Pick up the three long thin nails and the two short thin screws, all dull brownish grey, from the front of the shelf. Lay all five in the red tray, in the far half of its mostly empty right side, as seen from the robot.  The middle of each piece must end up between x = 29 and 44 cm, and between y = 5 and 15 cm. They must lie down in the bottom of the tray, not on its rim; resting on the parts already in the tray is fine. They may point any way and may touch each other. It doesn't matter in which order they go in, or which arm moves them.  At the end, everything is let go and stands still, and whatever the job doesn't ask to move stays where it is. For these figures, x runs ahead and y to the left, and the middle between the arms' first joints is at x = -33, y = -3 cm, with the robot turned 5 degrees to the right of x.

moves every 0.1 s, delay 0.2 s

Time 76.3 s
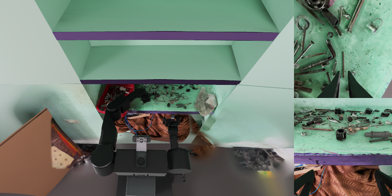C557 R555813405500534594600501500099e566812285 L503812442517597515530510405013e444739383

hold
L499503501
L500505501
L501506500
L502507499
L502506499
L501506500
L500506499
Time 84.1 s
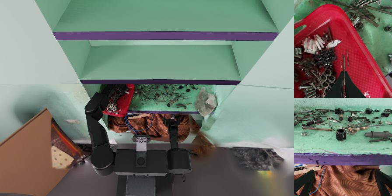C557 R555813405500534594600501500099e566812285 L452791456517596521572503430002e411730376

L492534497497494500498
L496522497498497500498
L498518499
L503518498
L504520497
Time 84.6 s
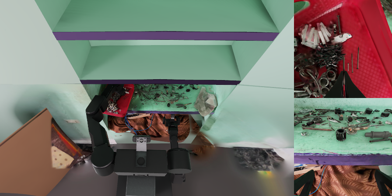C557 R555813405500534594600501500099e566812285 L445802457517596522579500439002e411735376

L503518497
L503516497
L502515497e503511499
L502516496e503512499
L506516496
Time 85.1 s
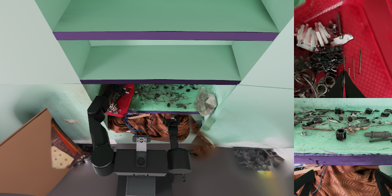C557 R555813405500534594600501500099e566812285 L445807457516596522579501439002e413737376

L504512497
L504508498499500500514
L503508497499500500512
L504507497499500500509
L504507497
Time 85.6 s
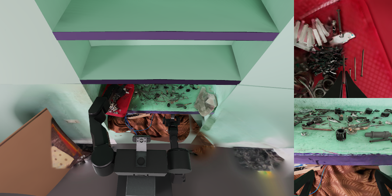C557 R555813405500534594600501500099e566812285 L445810457516596521579500439008e414739376

L505507497
L505507497
L505507497
L505507497
L505507497
L503506497
L500503499
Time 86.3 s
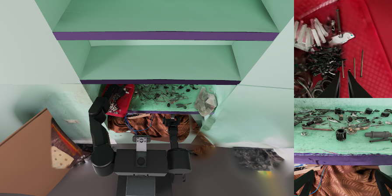C557 R555813405500534594600501500099e566812285 L446810457517596521579500439013e414740376

hold
hold
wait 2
L500502500
L501505500
L502504499
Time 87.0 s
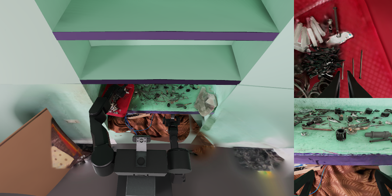C557 R555813405500534594600501500099e566812285 L446812456516596521579500439013e415740376

L503503498
L504501497
L505499496
L505499495
L505498496
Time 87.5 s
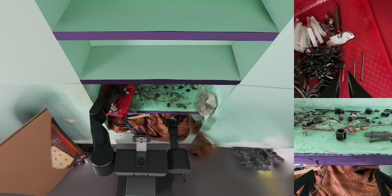C557 R555813405500534594600501500099e566812285 L447813456516596521580500440013e415741376

L501499497
L499499497
L497499498
L496500498
L495500498
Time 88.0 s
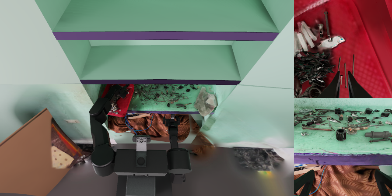C557 R555813405500534594600501500099e566812285 L450812455517596521579500439013e415741376

L495500498
L495500498
L494500499
L494500499
L495500499
L496500499
L496500499
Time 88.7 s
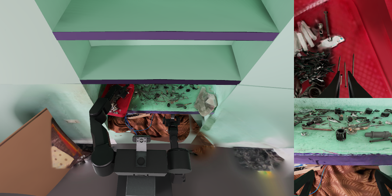C557 R555813405500534594600501500099e566812285 L450812455517596521579500439013e415741376

L496500499
L496500499
L496500499
L496500499
L496500499
L496500499
L496500499
L496500499
L496500499
L497500499
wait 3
R499496504497499499460
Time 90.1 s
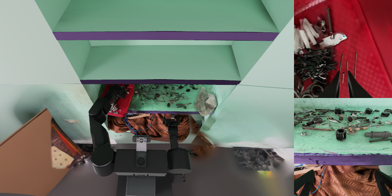C557 R555813405500534594600501500099e566812285 L449812455516596521579500439013e414741376

R498493507493498498460
R497481516491495497460
R495473521489493496460
R497469525489493495468
R495472525488493495485
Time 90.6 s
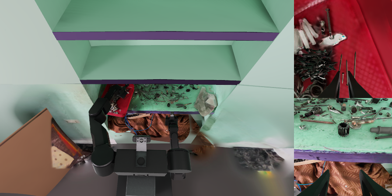C557 R554813408497550587600499504040e568812292 L449812455516596521579500439013e414741376

R495478526487493495500
R495484527486493495500
R496492529484493494500
R496495529483493495500
R497499530483494495500
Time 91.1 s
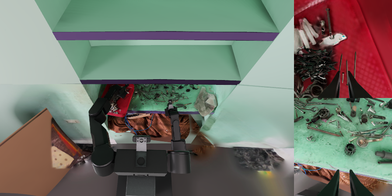C557 R551802419491571570598495517016e573806319 L449812455516596521579500439013e414741376

R499502530483494494500
R498506529482494494500e512464548
R499506530482494495500e532446551
R503508528481494493500
R512510528481495489500
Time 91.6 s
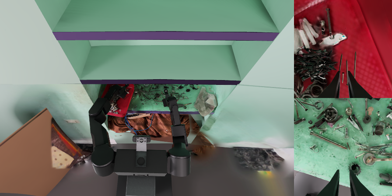C557 R545800433486589545595498532016e576791344 L449812455516596521579500439013e414741376

R506516523482496492500
R506520518485497492500
R503520511487499496500
R494519505490499499500e489480516
R492514504494498499500e493482512
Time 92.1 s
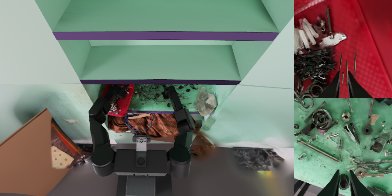C557 R548803445494598519591497541016e582767363 L449812455516596521579500439013e414741376

R501509505497499497500
R500509503497500499500
R494509502497499500500
R492505502
R492504502e497488506
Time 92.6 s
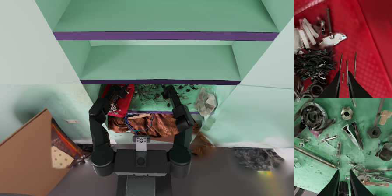C557 R548809446495599510590500543016e579761368 L449812455516596521579500439013e414741376

R494505502e499488506
R505504501500499496500
R508503501
R506502501
R506501501
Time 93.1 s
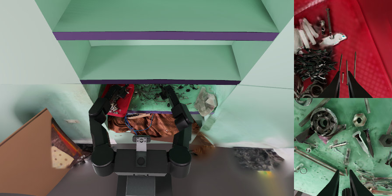C557 R543811447494599509589501545016e577758370 L449812455516596521579500439013e414741376

R505500501
R505500501
R505500501
R505500501
R504499501
R503500500
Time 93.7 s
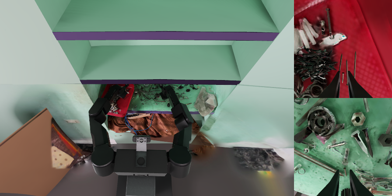C557 R544812447494599509589501545016e577758370 L449812455516596521579500439013e414741376

R503500500
R503500500
R503500500
R503500500
R503500500
R503500500
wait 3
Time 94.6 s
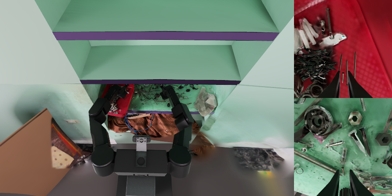C557 R545812447495599509590501544016e578758370 L449812455516596521579500439013e414741376

hold
R500502499501505500500
R500504499503510501500
R496506497504510503500
R493510495504510503500
R494507497503507503500e503505496
R494504498502504503500e504499499
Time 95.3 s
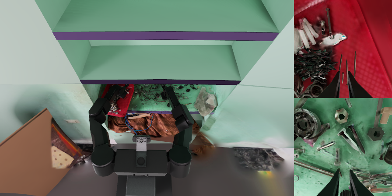C557 R547814447498599513595498530016e579760368 L449812455516596521579500439013e414741376

R500502499
R496499500
R496499500
R496499500
R496499500
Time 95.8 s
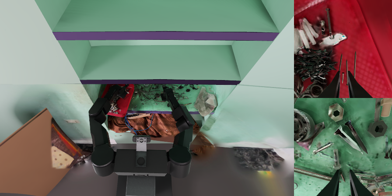C557 R547816446497599515597500523016e580762367 L449812455516596521579500439013e414741376

R496499500
R496499500
R496499500
R497499500
R497499500
R497499500
R497500500
R497499500
R497499500
R498500500
R498500500
R498500499
R498500500
R498500499
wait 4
R499502499
R499503498
R499504498
R500506498
R500508498
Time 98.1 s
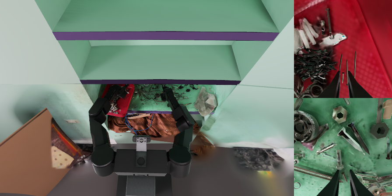C557 R545815447496599516597500524016e580761367 L449812455516596521579500439013e414741376

R501509497e502495501
R501510497e502494502
R500500500500500500500
R500500500500500500500
hold
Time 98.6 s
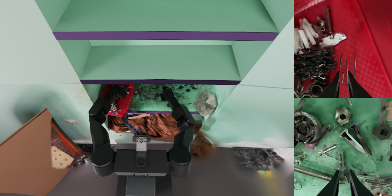C557 R545816447494598517597502524017e580760368 L449812455516596521579500439013e414741376

hold
R501503500
R501504500
R502503500500500500483
R501503499500500500483
R501503499
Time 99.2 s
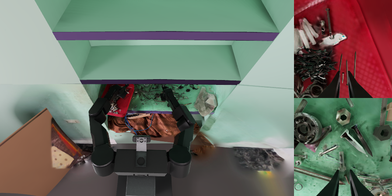C557 R544816447494598517597502525011e580760368 L449812455516596521579500439013e414741376

R502503499
R502503499
R502500499
R502497499
R502493500
R502488500e505488503
R502487501e506486503
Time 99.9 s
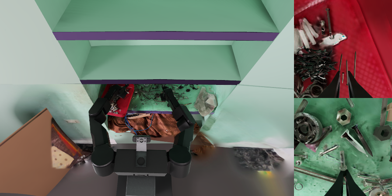C557 R544816447494598517597502525004e581759368 L449812455516596521579500439013e414741376

R505484504501500497496
R501487503
R499491502
R499495501
R500495502
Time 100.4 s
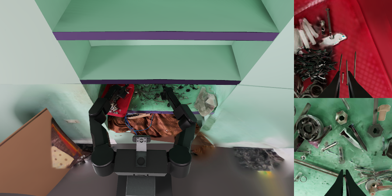C557 R545812447494598516597502524004e582756369 L449812455516596521579500439013e414741376

R500496502e503494501
R500496502
R502495502
R503496502
R502496502
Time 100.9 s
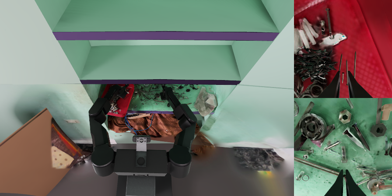C557 R544812446494599516597502524004e582755369 L449812455516596521579500439013e414741376

R502496502
R502496502
R502496502
R502497502
hold
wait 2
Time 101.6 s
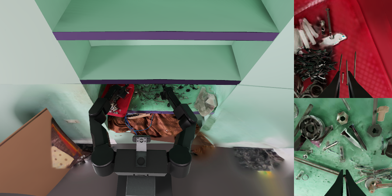C557 R545811447494599516597502524004e583754369 L449812455516596521579500439013e414741376

R495500498501502500496
R491500496501504500496
R479500491500507500496
R470503487499511500496
R455505483499510501496e479505506
R443504482499510502496e471503509
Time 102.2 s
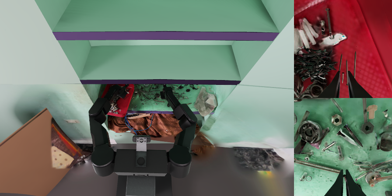C557 R545808446498598519599500510004e582755369 L449812455516596521579500439013e414741376

R457501487500504501496
R460497491501505501496
R463499487500512500496
R461501488500505501496e476495509
R456500487500504502496e473493510
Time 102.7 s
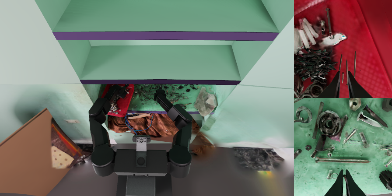C557 R531809440503598518599500486004e574756372 L449812455516596521579500439013e414741376

R468497490501509499496
R467497493501506500496
R467503491499504501496
R474505493500505500496e478495505
R480507494499505500496e481495505
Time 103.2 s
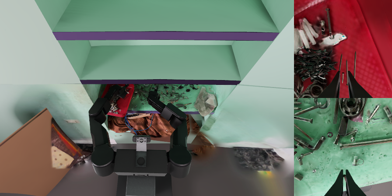C557 R517809435504598517596501472004e564755375 L449812455516596521579500439013e414741376

R486502497
R488504499
R490507498500501500496
R489509497
R487510496499501501496
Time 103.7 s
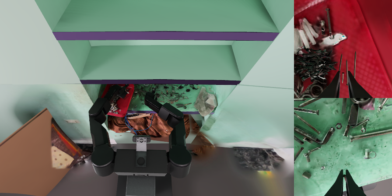C557 R513811434506598517594501466004e559754376 L449812455516596521579500439013e414741376

R488511495e490501501
R489511495e491501501
R493508497
R493504499500500500514
R491503498500500500510
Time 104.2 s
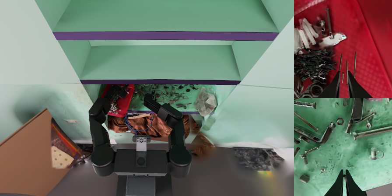C557 R511815433505599516593501464004e557755376 L449812455516596521579500439013e414741376

R491502498500500500507
R491503498
R491503498
R491503498
R490502498
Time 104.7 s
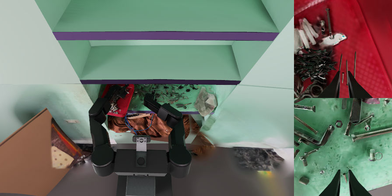C557 R512815433506598517593501464013e557755376 L449812455516596521579500439013e414741376

R490502497
R490502497
R490502498
R490502498
R490502498
R490503497
R491503497
R493502498
R495502498
R495502498
R495502498
R495502498
R495503498
R495503498
R497503498
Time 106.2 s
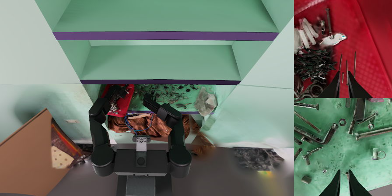C557 R510815433506598517593501464013e556755376 L449812455516596521579500439013e414741376

R498503498
R498502498
R498502498
R499502499
R498502498
R499502498
R498502498
R498502498
R498502498
R501497498 L500495500
R503491497 L500489500
R508480496500496500500 L501476501500498500500
R514472497502492500500 L501464503501497500500
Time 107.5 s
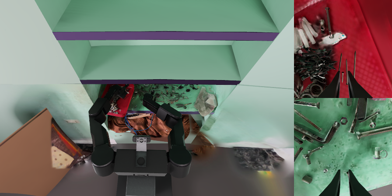C557 R510815433506598516593500463013e557755376 L449812454516597520579500439013e413741376

R526467501505488500500 L508453504502497500510
R530470499505484501500 L512447504502495499510
R531478493504482501500e551478494 L522456500502496499505
R531482490504481501500e551478491 L527465496501496500500
R533484492505482499500 L535477491500497500500
